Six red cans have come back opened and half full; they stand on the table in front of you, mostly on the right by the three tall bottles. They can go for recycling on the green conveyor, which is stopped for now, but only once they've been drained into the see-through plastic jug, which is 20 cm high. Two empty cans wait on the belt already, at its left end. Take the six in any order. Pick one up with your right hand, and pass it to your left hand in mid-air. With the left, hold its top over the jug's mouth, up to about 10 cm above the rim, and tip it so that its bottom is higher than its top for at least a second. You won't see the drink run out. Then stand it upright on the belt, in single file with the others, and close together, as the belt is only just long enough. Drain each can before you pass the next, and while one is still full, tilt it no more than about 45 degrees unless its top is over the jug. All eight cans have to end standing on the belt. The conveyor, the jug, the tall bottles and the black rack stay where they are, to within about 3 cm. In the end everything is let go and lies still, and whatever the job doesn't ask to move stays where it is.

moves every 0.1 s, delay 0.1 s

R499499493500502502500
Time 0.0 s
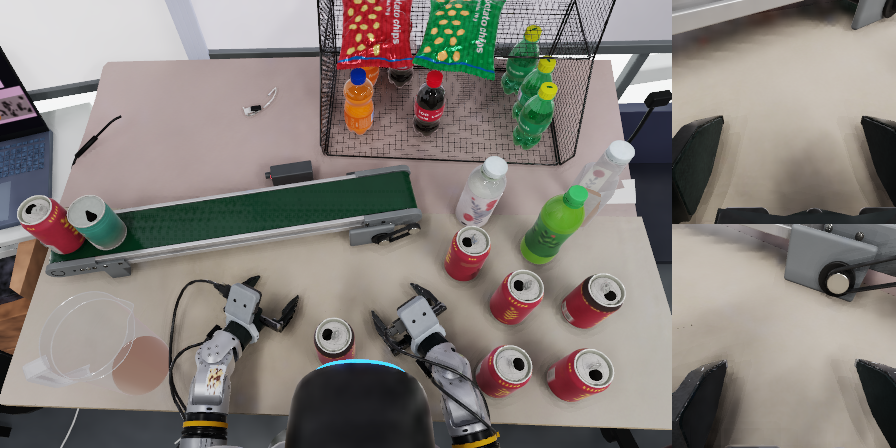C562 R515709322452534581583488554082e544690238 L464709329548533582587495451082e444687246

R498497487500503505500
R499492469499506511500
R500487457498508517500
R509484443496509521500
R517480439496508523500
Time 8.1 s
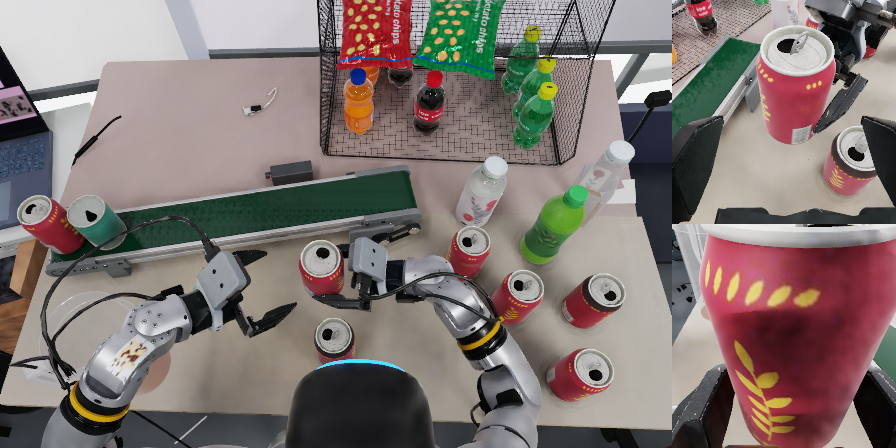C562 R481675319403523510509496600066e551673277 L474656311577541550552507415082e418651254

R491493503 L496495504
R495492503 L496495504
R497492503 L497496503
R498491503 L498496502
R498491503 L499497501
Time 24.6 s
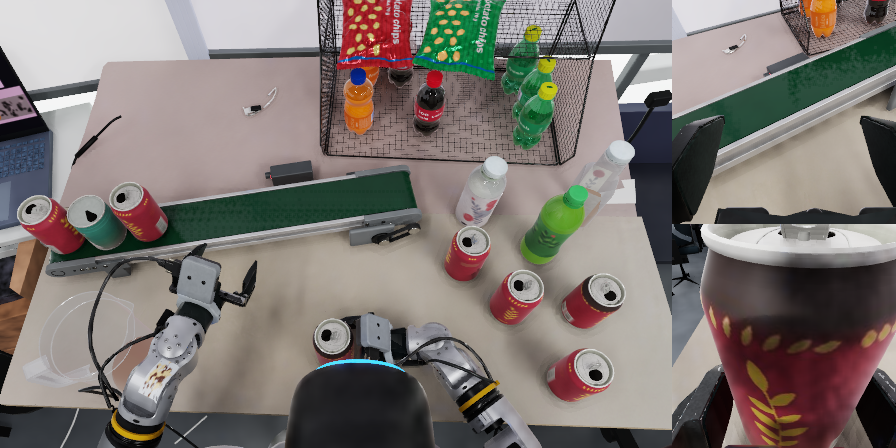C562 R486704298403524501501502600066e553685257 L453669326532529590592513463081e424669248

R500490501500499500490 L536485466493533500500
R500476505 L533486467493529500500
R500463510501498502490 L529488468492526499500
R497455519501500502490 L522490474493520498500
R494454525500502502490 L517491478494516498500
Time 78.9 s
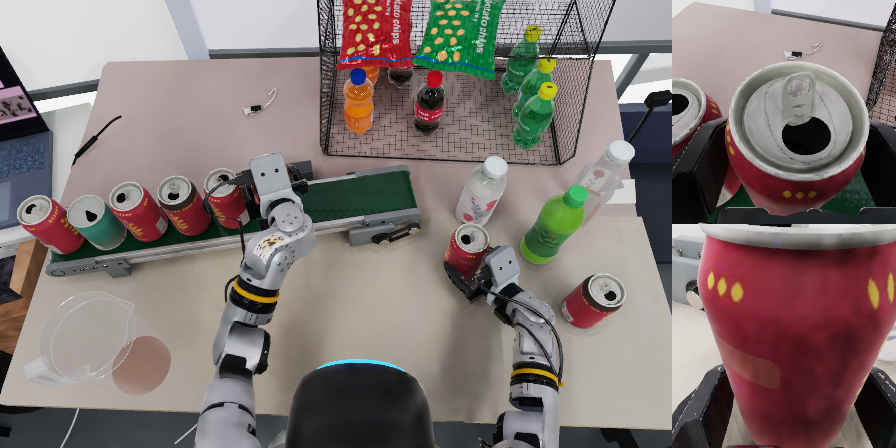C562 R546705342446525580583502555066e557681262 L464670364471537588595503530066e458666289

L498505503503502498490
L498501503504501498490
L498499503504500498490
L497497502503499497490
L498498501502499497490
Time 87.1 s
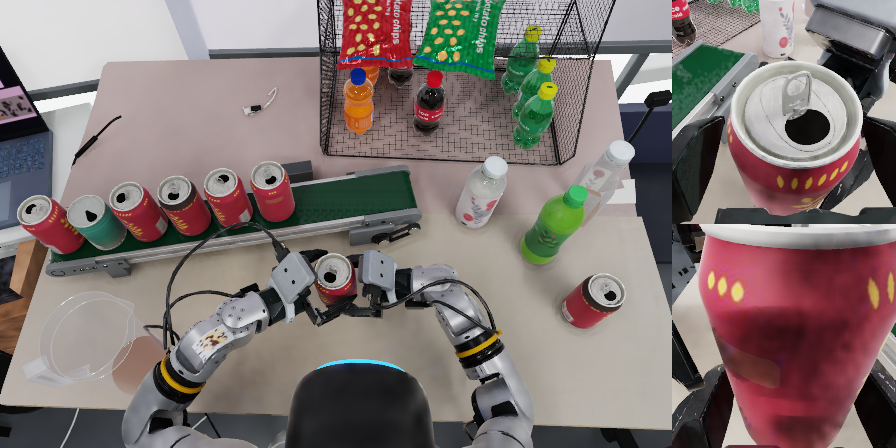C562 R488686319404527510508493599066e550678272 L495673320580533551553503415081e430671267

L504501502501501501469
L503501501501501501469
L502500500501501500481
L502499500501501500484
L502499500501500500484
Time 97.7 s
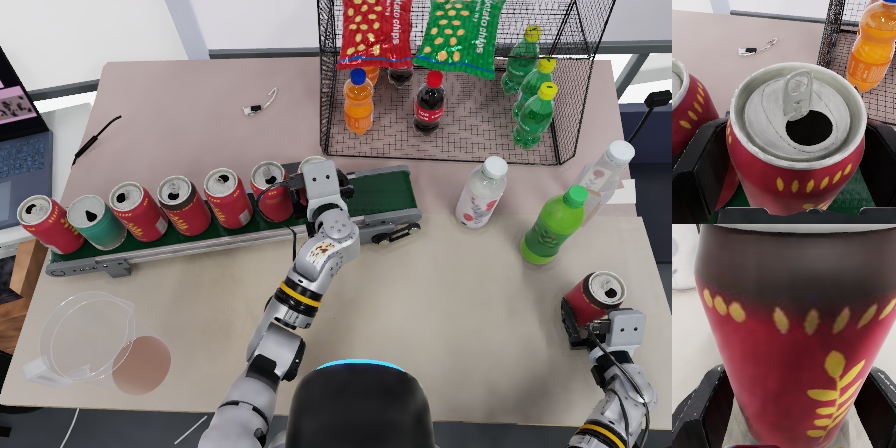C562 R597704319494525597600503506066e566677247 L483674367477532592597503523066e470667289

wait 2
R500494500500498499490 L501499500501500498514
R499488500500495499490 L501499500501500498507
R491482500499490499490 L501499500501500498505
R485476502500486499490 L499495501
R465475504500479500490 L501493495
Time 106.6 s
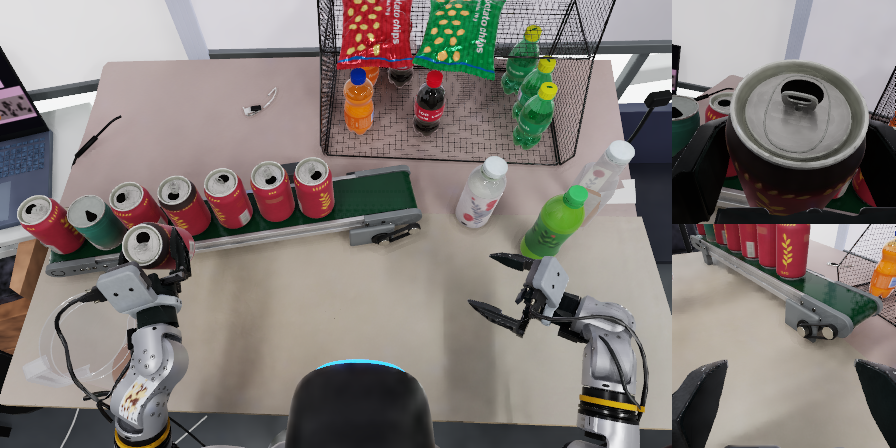C562 R547676318417525550551499586081e572668250 L423647323468496595592476530067e432678251

R503500500 L453490474511472484490
R503500500 L459493474513474483490
R502500500 L463495475515475482490
L470498480517478481490
L476499486518481480490
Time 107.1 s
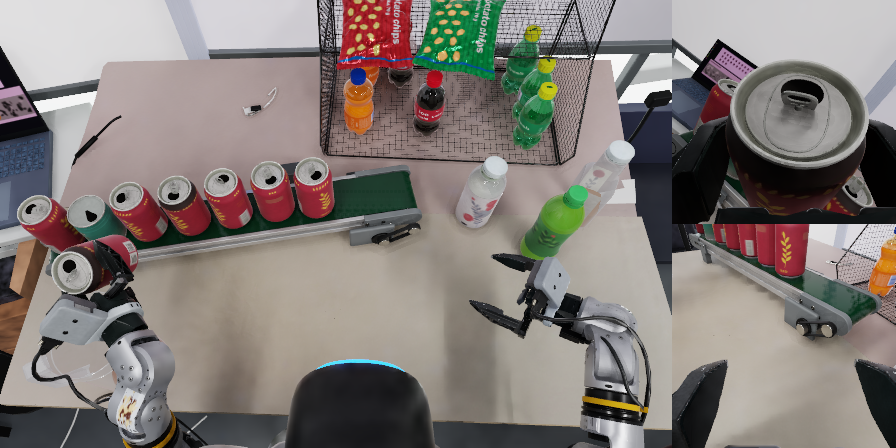C562 R547677318417525550552499585081e572667250 L406644314435493575567447552067e437681254

L483502491519484479490
L487501494520486480490
L493501497522488481490
L497500499523489481490
L501499499524491482490e520498523
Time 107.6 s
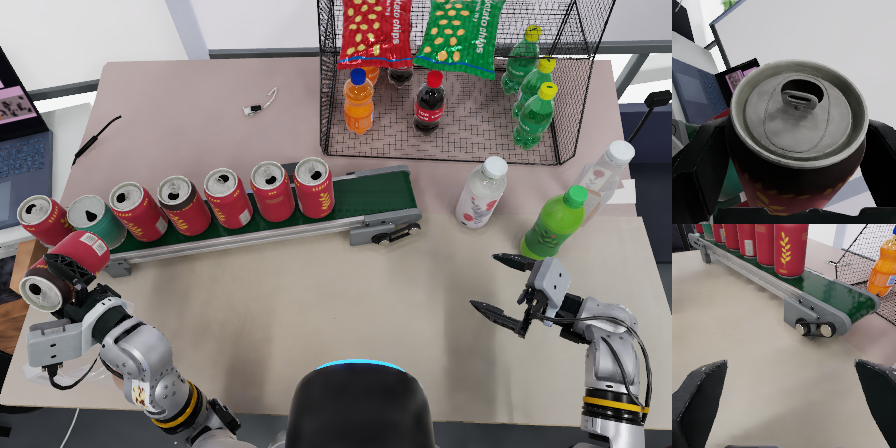C562 R547676318418525551552499585081e572667249 L397644308415499552525411538067e447683266

L504497498524492483490e518495522
L507496497525494484490
L509495498527495484490
L511493495528496485490
Re502495500 L511492492529496486490
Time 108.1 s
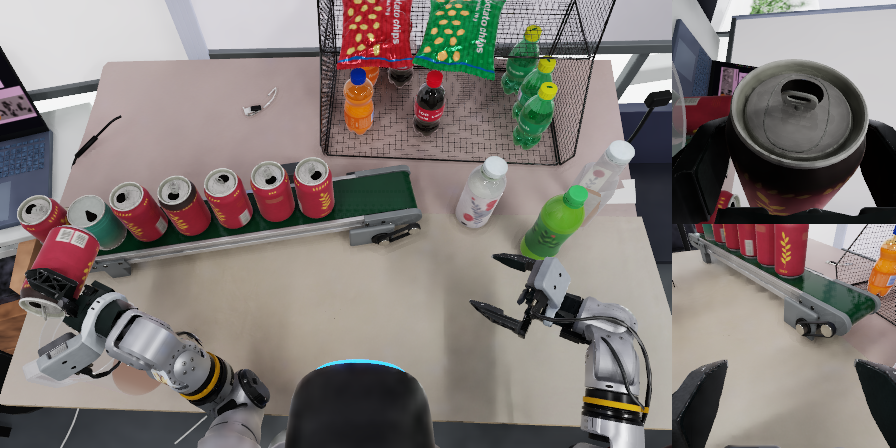C562 R547676318417525550552499585081e572667249 L398644305409508541492400500067e457681276

Re503495500 L511491492526497489490
L511492494523499491490
L509491498516500495490
L508492501511501498490
L507492505505502501490
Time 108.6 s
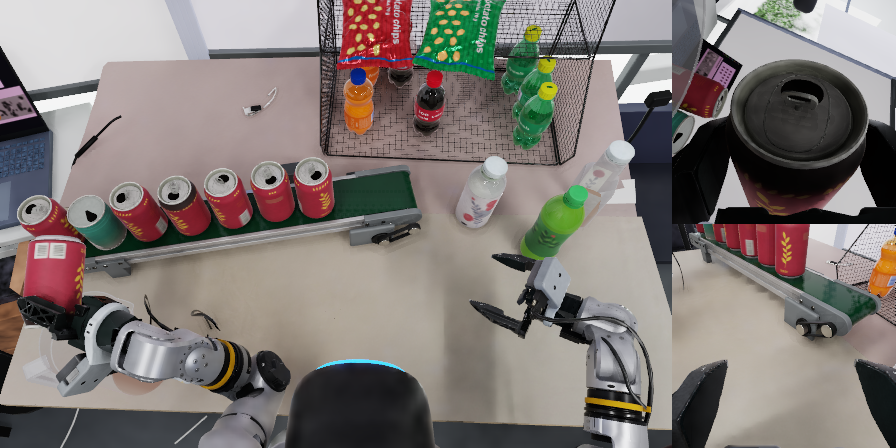C562 R547676317417526550552499586081e573666249 L399644299408512536476409468067e463678281

L507492507502503503490
L506491508500504504490
L506491509499504504490
L507491509499504505490
L507491510499504505490
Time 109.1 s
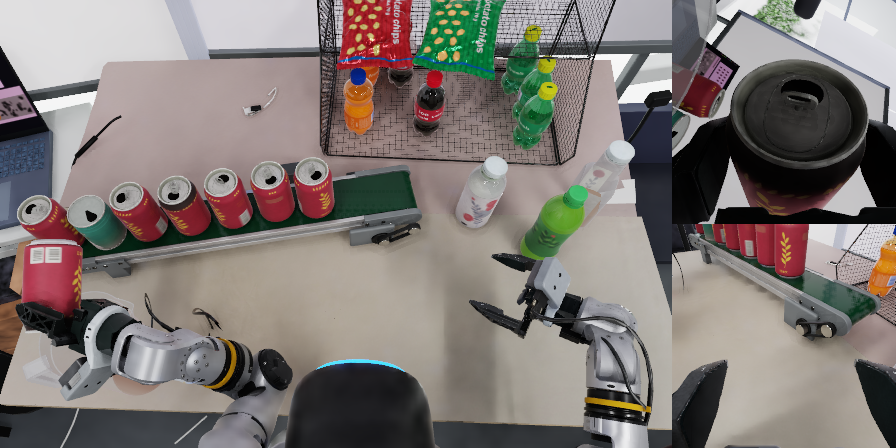C562 R547676318417525550552499585081e573666249 L400644299408512536475410466067e464678281

L506492508499504504490
L503495505499503502490
L502498503
L501499502
hold
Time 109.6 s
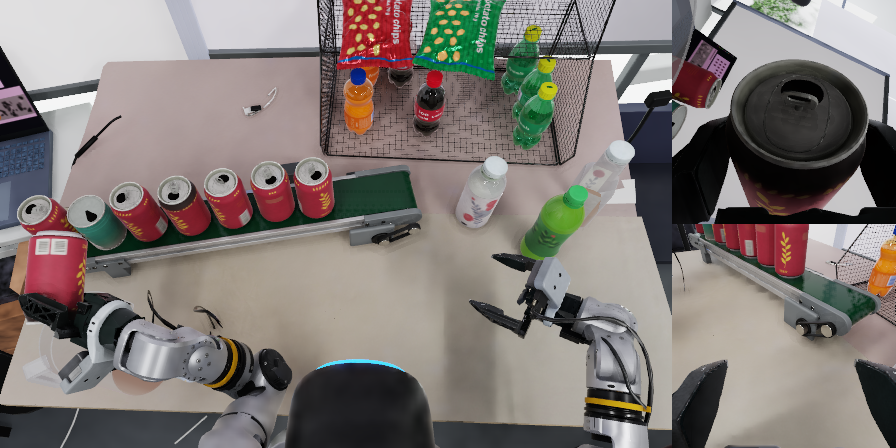C562 R547676317417525550552499585081e573666249 L401642301408509539477408467067e463678281

hold
hold
hold
L503499504497501502490
L505497508494503504490
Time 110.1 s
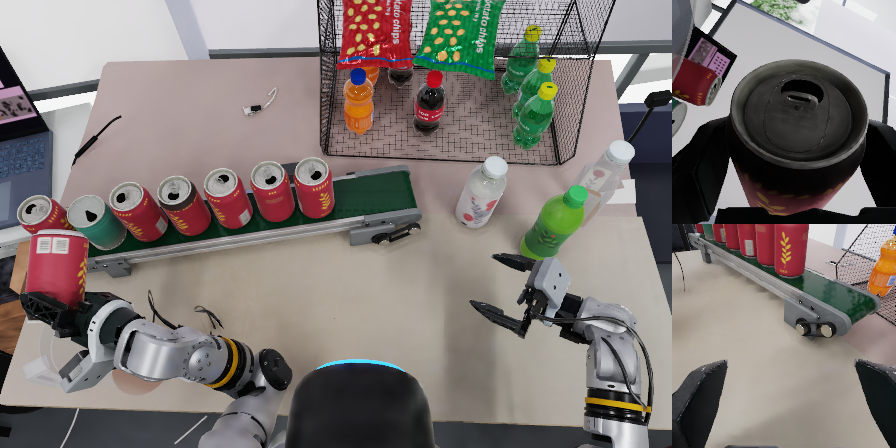C562 R547676317417525550552499585081e573666249 L401642301409509540477408467067e464678281

L513493519486507510490
L519490527480509515490
L529489538477512518490
L535488543476514519490
L543489547476515520490
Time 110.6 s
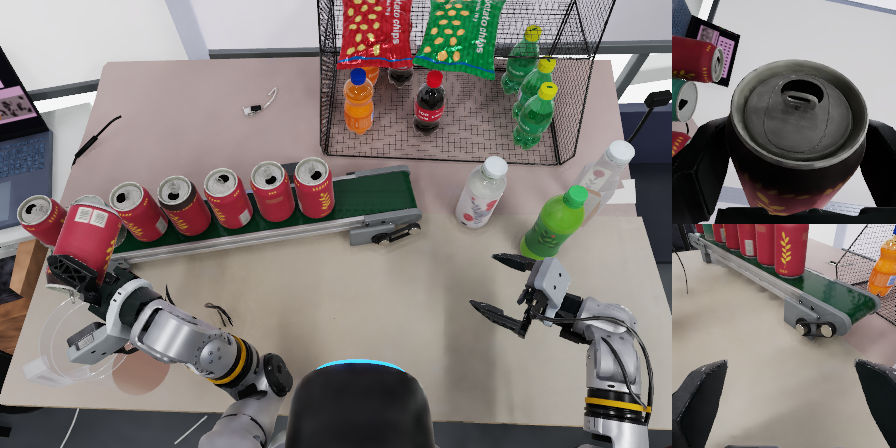C562 R547676317417525550552499585081e573666249 L409638312414503551491401491067e464678280

L548489548476515520490
L554490549478516520490
L557491549479516521490
L560494548479516521490
L562495546480515521490
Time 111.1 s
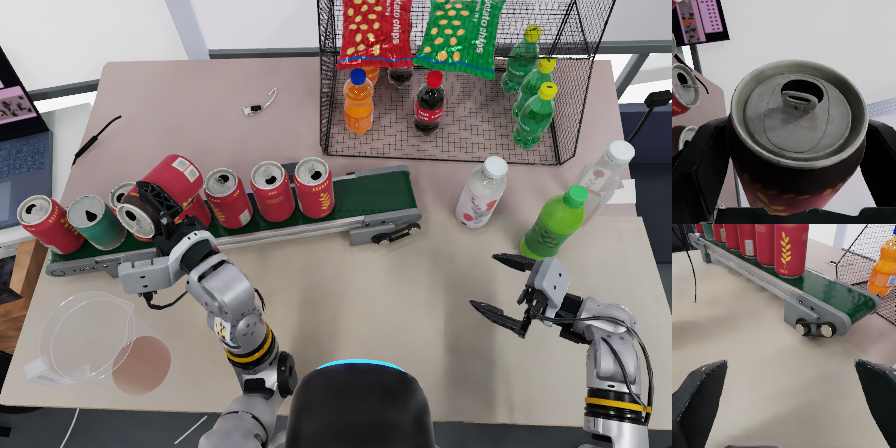C562 R547676317417525550552499585081e573666249 L432634333430498571524405521067e467676283

L564497543480515521490
L564499541481515521490e520482511
L564501538481515522490e521481510
L565503537481515522490
L562506533482515523490
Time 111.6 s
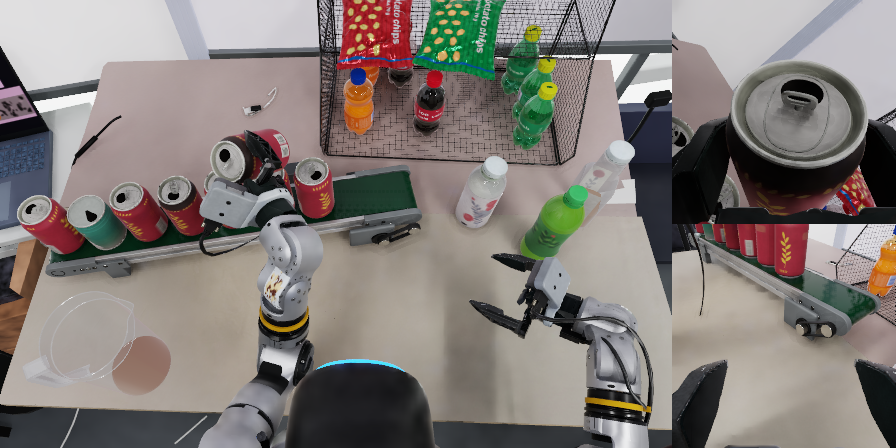C562 R547676317417525550552499585081e573666249 L465634352453502588563431535067e474668288

L563510532482516523490
L559516528483516523490
L557519526483516523490
L550528522483516522490
L544534520483516522490
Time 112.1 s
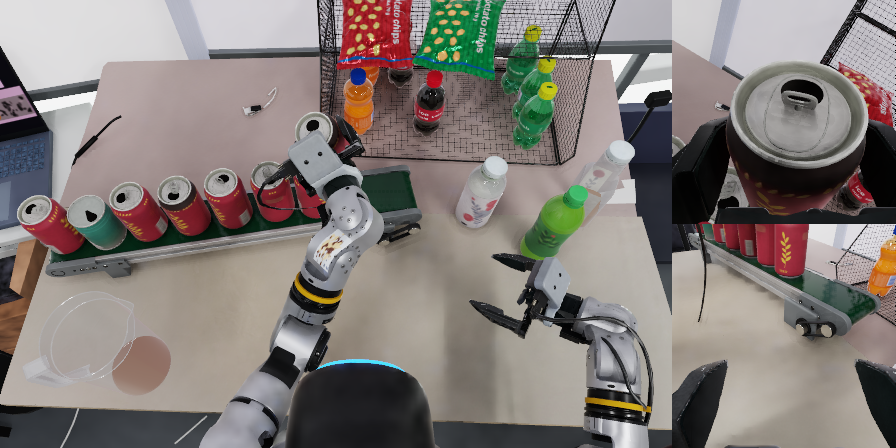C562 R547676317417525550552499585081e573666249 L489640363472512595589464530067e479660291

L533541516485515520490
L526542513487514518490
L516536509491511513490
L509530508495509510490
L505520506499506505490
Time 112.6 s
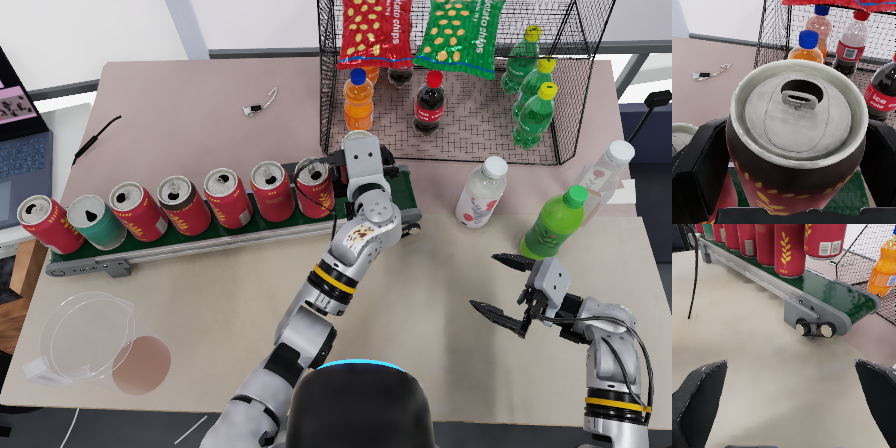C562 R547676317417525550552499585081e573666249 L503662369490530595599498511067e481657291

L502517505501504502490
L501511504502503500490
L501507503503503500490
L500502503504502499490
L500499503504501499490
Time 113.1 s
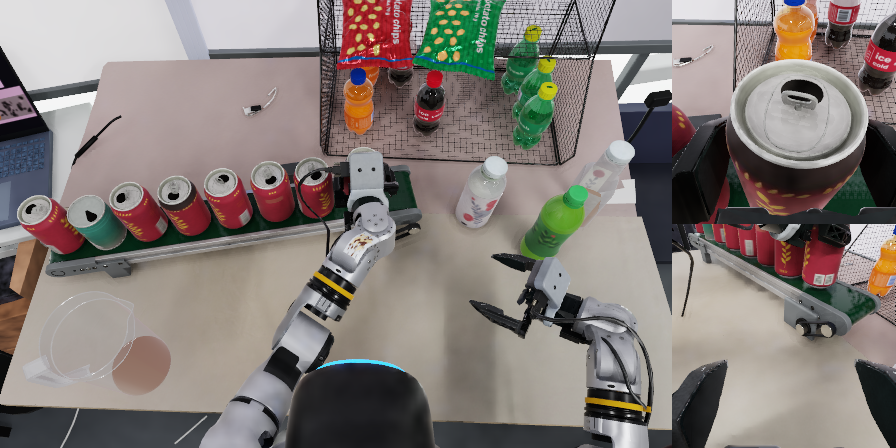C562 R547676317417525550552499585081e573666249 L503673369496533594600502504067e480660290

L500496503504500498490
L500496503504500498490
L500497502503500498490
L500498501
L500498501
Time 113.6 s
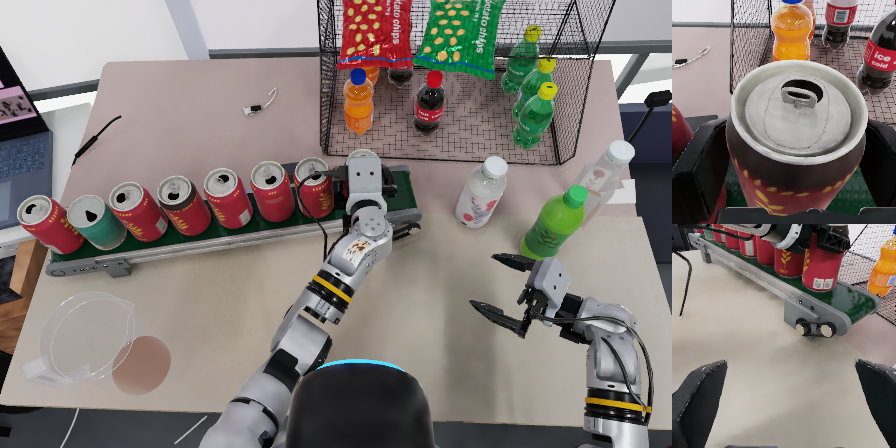C562 R547676317417525550552499585081e573666249 L503674370497530595600501503067e480661290

L500498500
L500498500
L501498500
L500498500
L500498500
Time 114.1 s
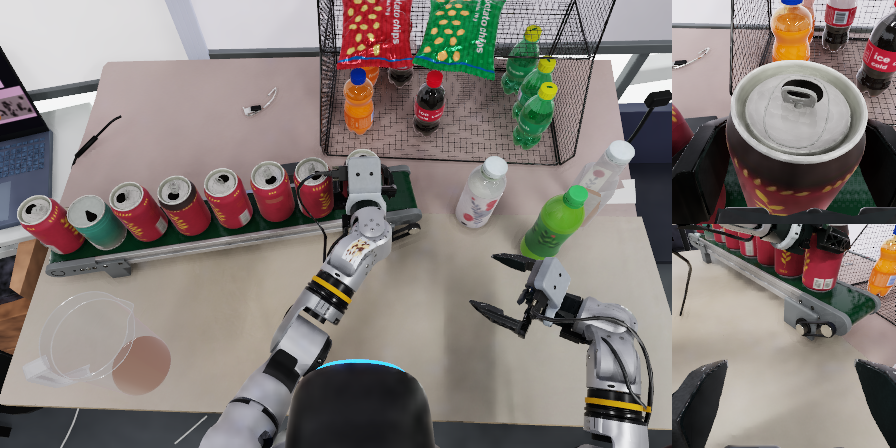C562 R547676317417525550552499585081e573666249 L503674370497530595600501503066e479661290

L501498500
L501498500
L500498500
L500498500
L501498500
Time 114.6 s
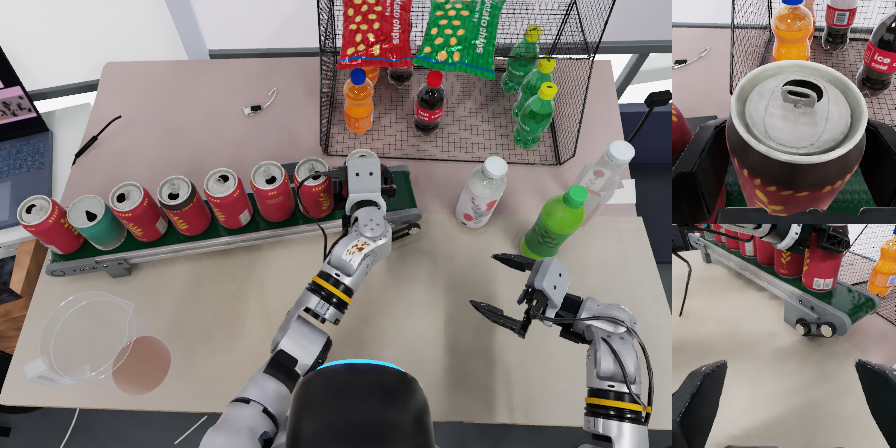C562 R547676317417525550552499585081e573666249 L503674370497530595600501503066e479662290

L501498500
hold
L500498501
hold
hold
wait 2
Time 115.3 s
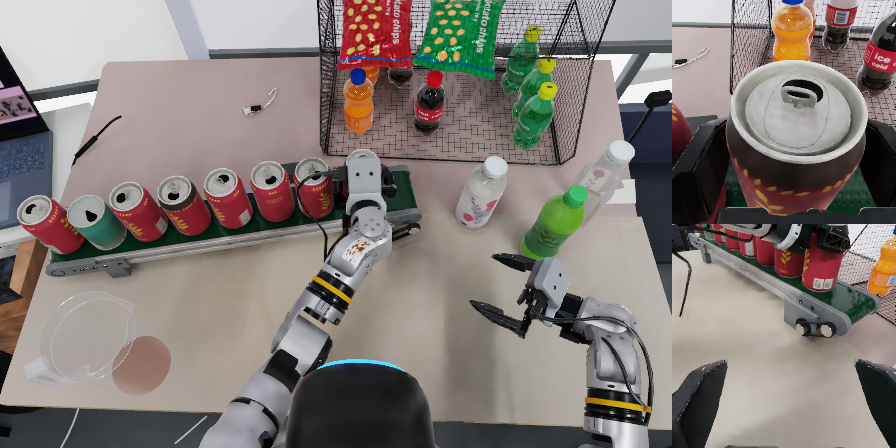C562 R547676317417525550552499585081e573666249 L503674370497530595600501503066e480661290

L501499500501500500514
L501499500501500500507
hold
hold
hold
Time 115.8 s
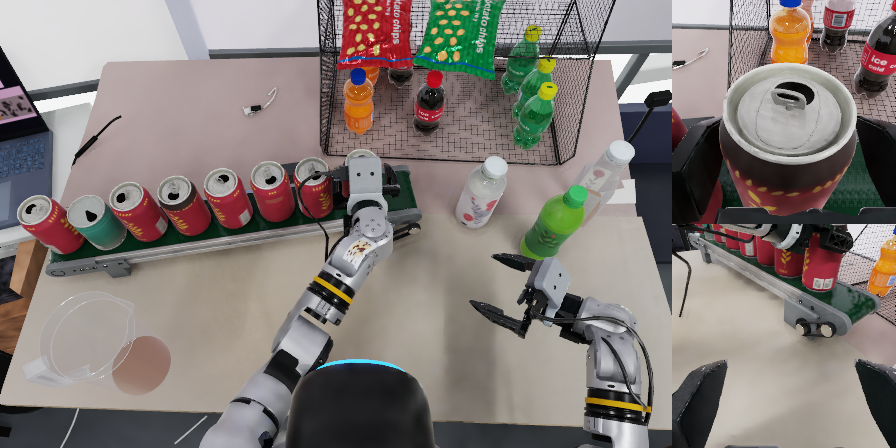C562 R547676317417525550552499585081e573666249 L504674370497529596600500503074e480662290

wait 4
L499499496
L499498492
L501495480
L503492471
L503487464500501499508
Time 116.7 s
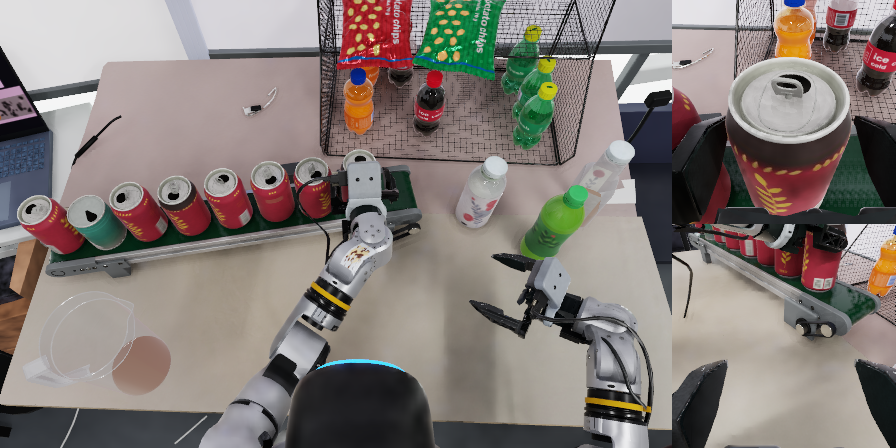C562 R547676317417525550552499585081e573666249 L503673366496529596600501504073e479665288

L503485464500502499508
L502487470500502499505
L497487474501502498500
L492487475502501496500
L489488481502501495500
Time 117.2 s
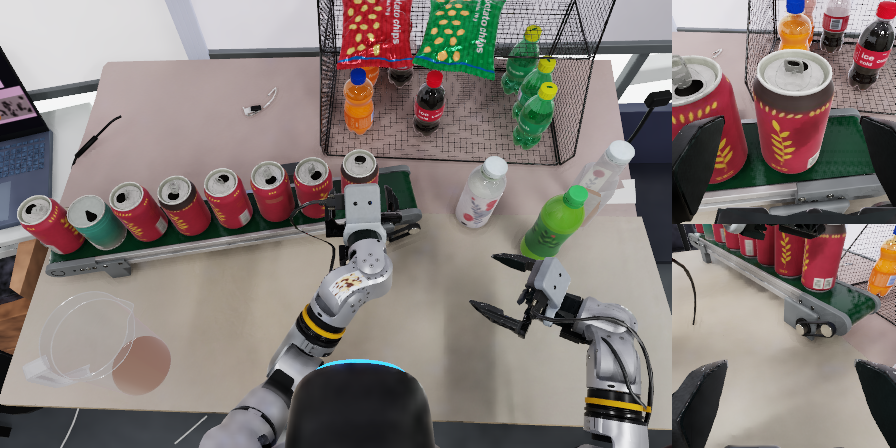C562 R547676317417525550552499585081e573666249 L501666352497526596600499503080e476673283

L487489488502500495500
L489494495501500496500
L491498497
L495502499
L498504499
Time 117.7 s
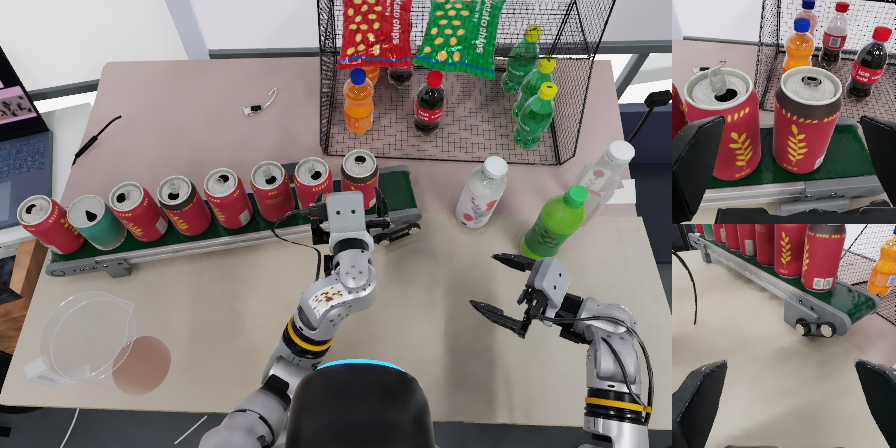C562 R547676317417525550552499585081e573666249 L497661349498522597600494503080e475675282

L499505499
L500505499
L500505499
L499505500
L500505500
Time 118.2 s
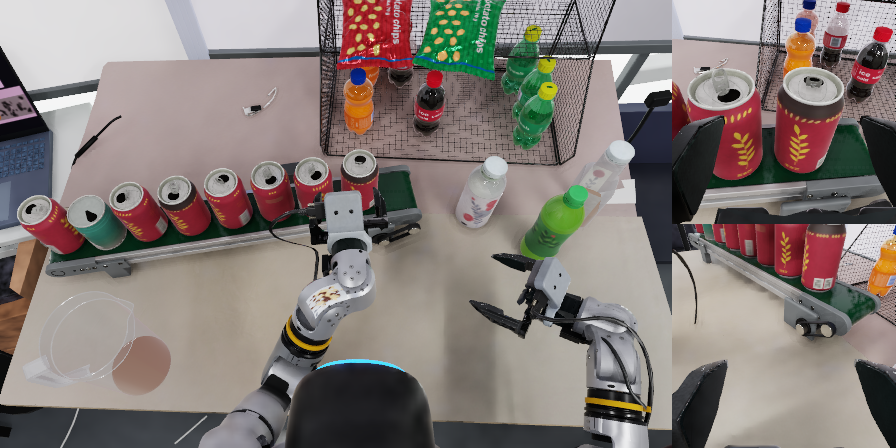C562 R547676317417525550552499585081e573666249 L497661349498523597600494503080e474675282

L500503500
L500503500
hold
hold
hold
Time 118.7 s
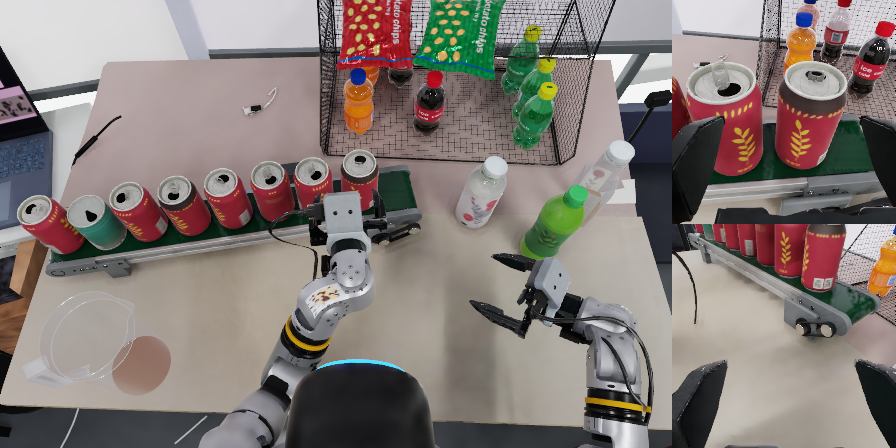C562 R547676317417525550552499585081e573666249 L497662349498524597600494503080e474675282

hold
hold
hold
hold
hold
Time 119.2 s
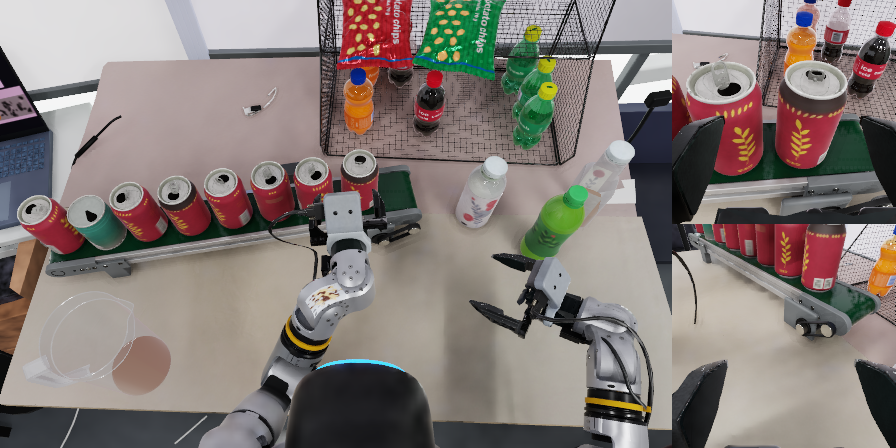C562 R547676317417525550552499585081e573666249 L497662349498524597600494503080e474675282

hold
hold
hold
hold
hold
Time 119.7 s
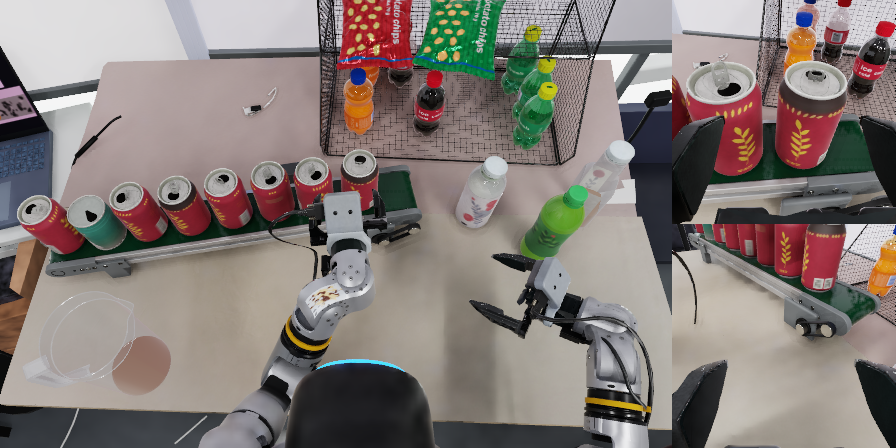C562 R547676317417525550552499585081e573666249 L497662349498524597600494503080e474675282

hold
hold
hold
hold
hold
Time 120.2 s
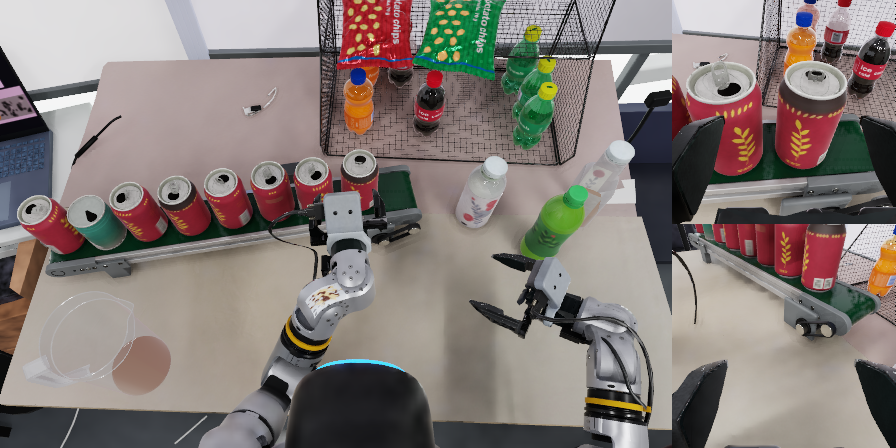C562 R547676317417525550552499585081e573666249 L497662349498524597600494503080e474675282

done
